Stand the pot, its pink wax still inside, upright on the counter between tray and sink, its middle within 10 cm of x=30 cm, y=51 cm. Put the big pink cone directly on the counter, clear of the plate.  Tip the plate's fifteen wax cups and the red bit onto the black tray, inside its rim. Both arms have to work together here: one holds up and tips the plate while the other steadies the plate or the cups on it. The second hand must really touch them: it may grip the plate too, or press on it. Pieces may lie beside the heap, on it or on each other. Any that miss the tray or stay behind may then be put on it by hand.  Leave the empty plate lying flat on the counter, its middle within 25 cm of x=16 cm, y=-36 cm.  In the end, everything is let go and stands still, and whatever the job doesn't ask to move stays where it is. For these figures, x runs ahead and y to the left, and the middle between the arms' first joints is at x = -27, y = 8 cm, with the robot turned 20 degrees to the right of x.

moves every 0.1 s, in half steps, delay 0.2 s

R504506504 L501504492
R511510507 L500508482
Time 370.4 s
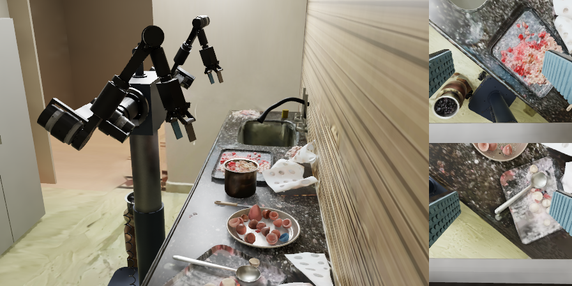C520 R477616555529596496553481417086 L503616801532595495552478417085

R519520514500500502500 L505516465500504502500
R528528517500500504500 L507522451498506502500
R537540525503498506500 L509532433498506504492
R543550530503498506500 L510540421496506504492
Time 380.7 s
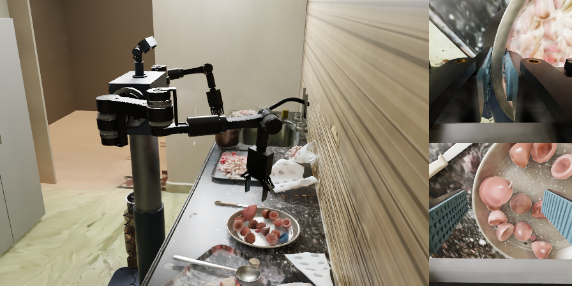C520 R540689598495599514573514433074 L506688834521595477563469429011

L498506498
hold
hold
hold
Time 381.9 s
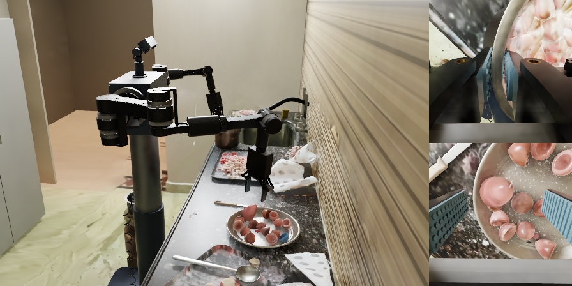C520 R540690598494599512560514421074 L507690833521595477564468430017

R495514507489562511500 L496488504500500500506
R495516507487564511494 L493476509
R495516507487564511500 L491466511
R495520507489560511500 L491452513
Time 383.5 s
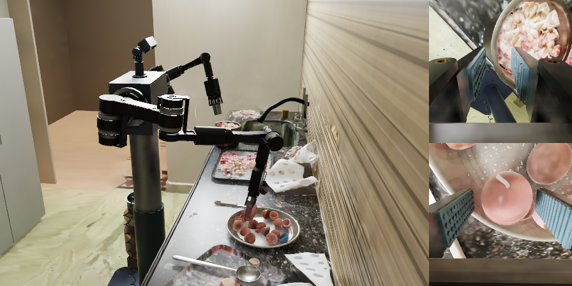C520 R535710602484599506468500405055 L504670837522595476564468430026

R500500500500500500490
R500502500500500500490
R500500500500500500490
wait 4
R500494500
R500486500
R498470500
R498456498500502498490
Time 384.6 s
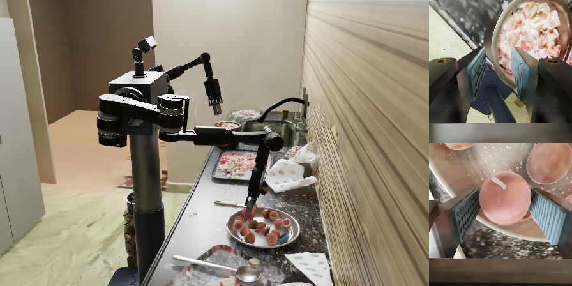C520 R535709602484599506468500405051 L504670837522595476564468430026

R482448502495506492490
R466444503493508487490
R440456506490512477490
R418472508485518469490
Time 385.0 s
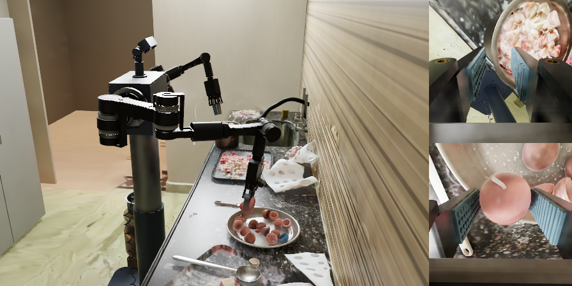C520 R531699603489599504464499407051 L504670837522595476564468430026

R412498507485520467490
R406518509485518467490
R424534505485516473490
R436546506490510479490
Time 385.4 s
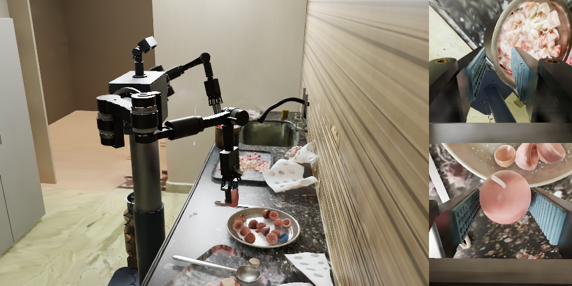C520 R512697605512599492449499414051 L504670837522595476564468430026

R458548506495504488490
R476548502496502496490
R488540499
R494528503
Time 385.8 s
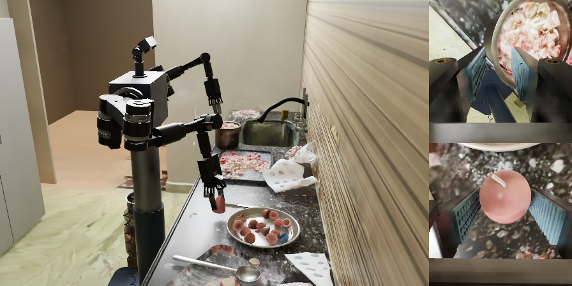C520 R503707606522596485444500417051 L504670837522595476564468430026

R498516500
R500508500
R500504500500500500514
R500500500500500500511
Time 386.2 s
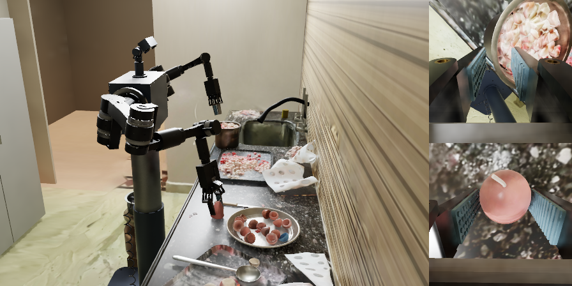C520 R502711606521596485444499417052 L504670837522595476564468430026

R500500500500500500509
hold
hold
hold
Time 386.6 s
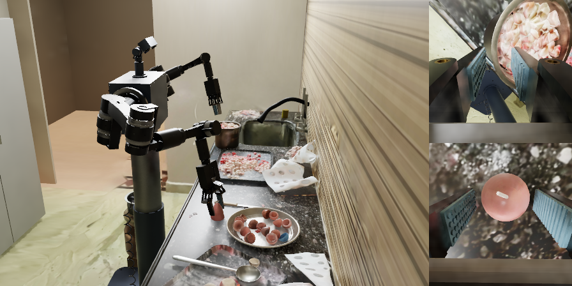C520 R502711606521596485444499417060 L504670837522595476564468430026

hold
R500500500500500500515
R500500500500500500515
R500500500500500500512
hold
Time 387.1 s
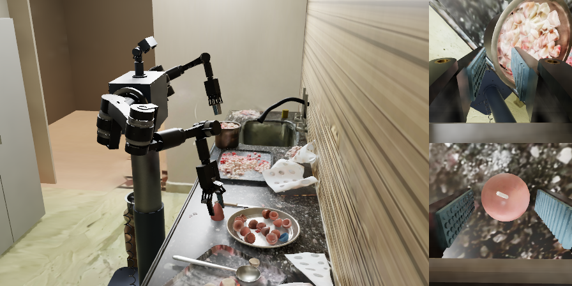C520 R502711606521596485444499417072 L504670837522595476564468430026

hold
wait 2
R500490498
R502482498502500498500
R503466494504498498500
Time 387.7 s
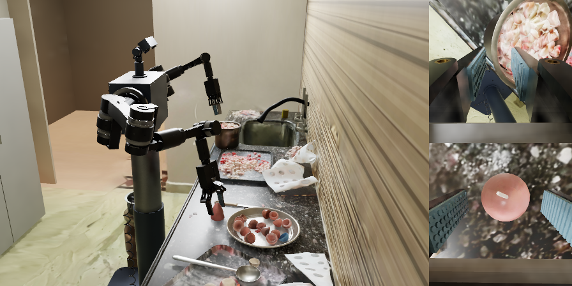C520 R502711606521597485444499417074 L504670837522595476564468430026

R505454487506498499500
R517446468512498497500
R525444451516498494500
R533456428523498494486
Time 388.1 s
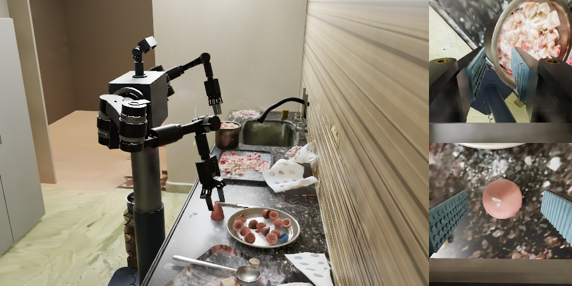C520 R503702604523597491446504416074 L504670837522595476564468430026

R541466408529496491486
R546484393535496491476
R547500381541496490490
R542516375547498489481
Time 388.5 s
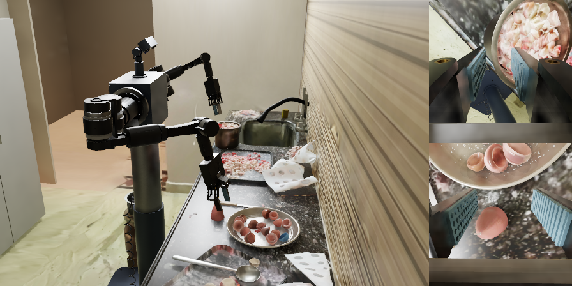C520 R513695583530594517455529416049 L504670837522595476564468430026

R538522376549496489489
R534530380549496489481
R533534384549496489491
R527528409541496492485
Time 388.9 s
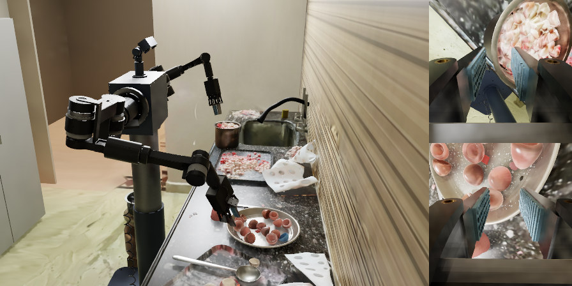C520 R521698560536581546463557427029 L504670837522595476564468430026

R521524430534496495493
R515516450524496496495
R511512473516496498500
R505506487506498499500
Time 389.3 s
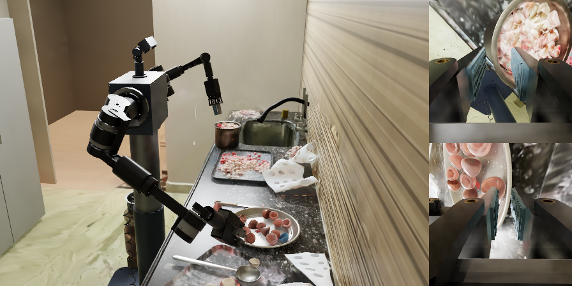C520 R525703543538565566469576442013 L504670837522595476564468430026

hold
hold
hold
hold
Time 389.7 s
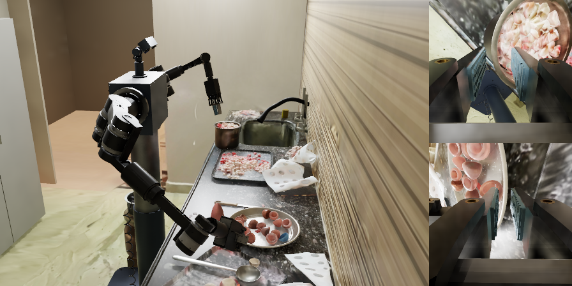C520 R526704542537563568471578444013 L504670837522595476564468430026

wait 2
R504504504
R507510507
R510518519
R515524527
R517528530
R517530532
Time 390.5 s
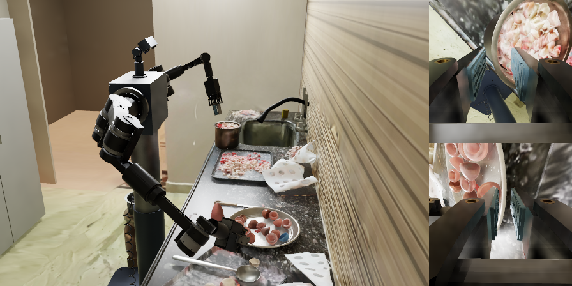C520 R528707545537563568470578444013 L504670837522595476564468430026

R512524525
R510518519
R507512513
R503506508
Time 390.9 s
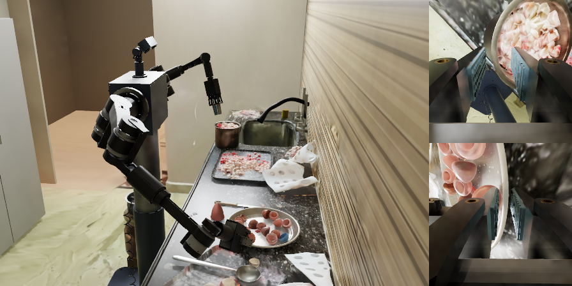C520 R531713551537563568470578444013 L504670837522595476564468430026

R502502504500500500487
R500500502500500500487
R500500500500500500494
R500502500500498498494
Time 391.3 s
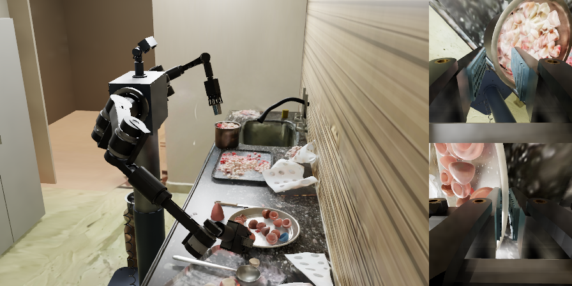C520 R532713552537563569469578445006 L504670837522595476564468430026

R500500502500498498494
hold
hold
hold
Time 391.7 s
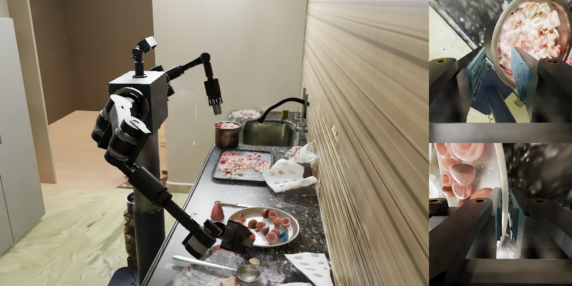C520 R532713552537563569470578445006 L504670837522595476564468430026

hold
hold
hold
hold
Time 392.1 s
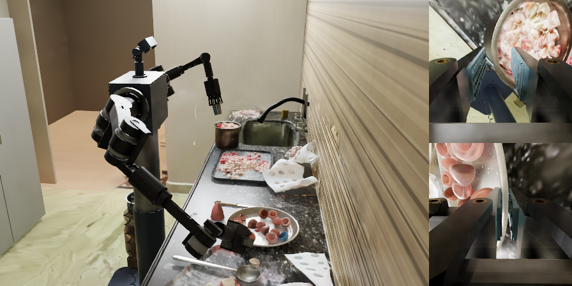C520 R532713552537563569470578445006 L504670837522595476564468430026

R500498500 L502500498498498502500
R500496500502500500494 L504498496498496504500
R500490500504500498494 L509496491499492506500
R500482500506500497494 L513496489497488508500
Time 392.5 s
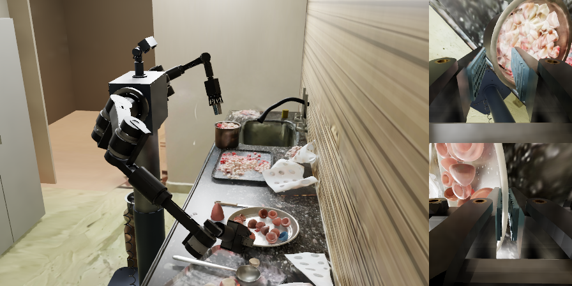C520 R532713552537562569471578445006 L504669837521595476565468431026

R500472502506502499494 L517496486495486513500
R500466504506502499495 L518494482495482515500
R499456510506502497495 L524492478494478519500
R502448518508502499495 L528490475492476521500
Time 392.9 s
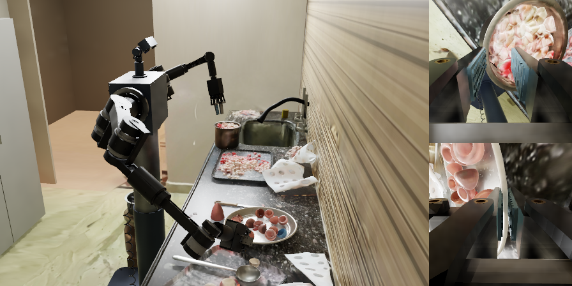C520 R531708552538559571473580447005 L508668833514596475578473443026

R501446530506502499495 L531490471492472523500
R500444540 L535490466492468525500
R500450556 L534490462491466527500
R499458568 L534490460489466529500
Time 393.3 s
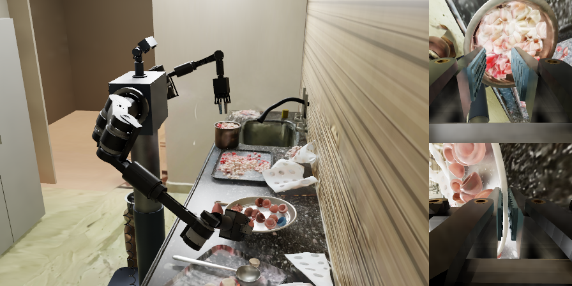C520 R531698559539557572474582449005 L514666828505596472591484461026

R496466583 L534492460489466529500
R496472599502504502495 L534494458489464529500
R496482605 L532496459491464529500
R495488613 L532498459491464529500
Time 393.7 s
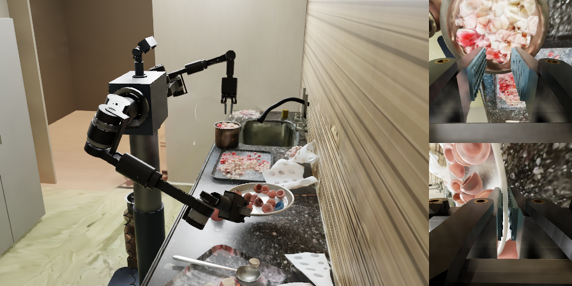C520 R531691577539557572474582449005 L521664820493593463599503489026

R497494613 L532500457489464529500
R496496621502504502495 L530502455489462529500
R496498619 L528504457489462529500
R496498621 L528506455489464529500
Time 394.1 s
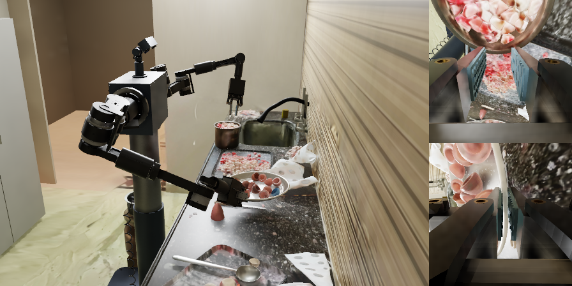C520 R530690602540557572474582450005 L527664811486587453595525517026

R496498621502504500495 L530510453489464529500
R496498621 L527512449489464529500
R494500621 L527516447491464529500
R494498621500502502495 L527520445491464529500
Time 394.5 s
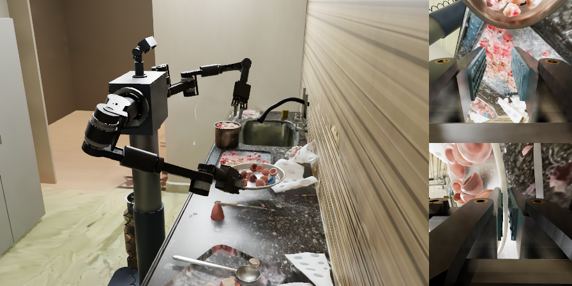C520 R529690628542556572473583451005 L533666801482579441579548539026

R494498623 L529522443489462529500
R496496623500502500495 L528524441489462529500
R494496623 L526526441489466527500
R494496625 L525530443490468525500
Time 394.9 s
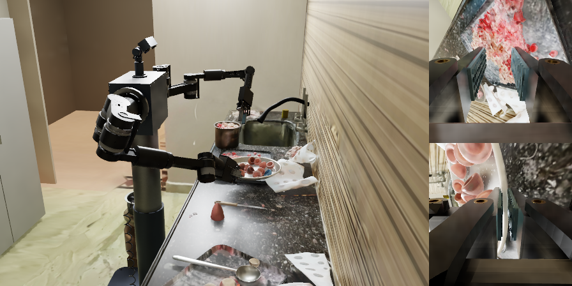C520 R528691653542557570471582451005 L539670789484570430552566554026

R496496621502502498495 L523528448492470523500
R495496617 L520528454492472521500
R496496601 L516524458492476519500
R495496589 L515520464494480517500
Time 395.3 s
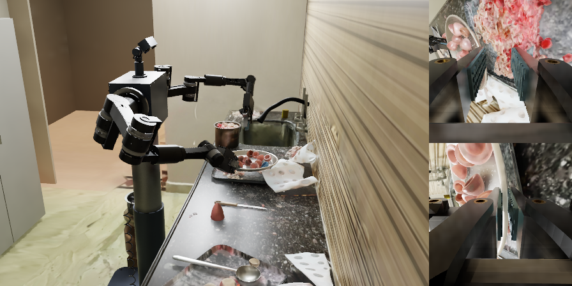C520 R527691679544557570470582452005 L544676778490562423526577559026

R495496575 L511518471495484513500
R498496560500502500495 L510514475497488510500
R498496542 L506510483497490508500
R497496528 L505506487498494504500
